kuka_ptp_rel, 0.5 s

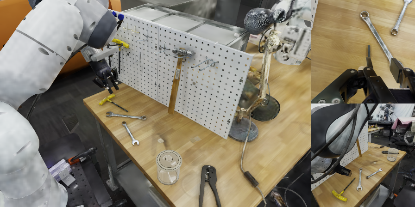R joints 19 54 46 -95 -62 94 -22, 412 397 112, 19 -58 -79, -94 -33 1, 34. Camera 114 -449 756, 41 65 -64, 84 -54 0

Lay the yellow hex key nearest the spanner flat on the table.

PTP_REL {A1 0.30, A2 0.13, A3 -0.24, A4 0.27, A5 0.06, A6 0.05, A7 -0.07}
GRIP(34.0)
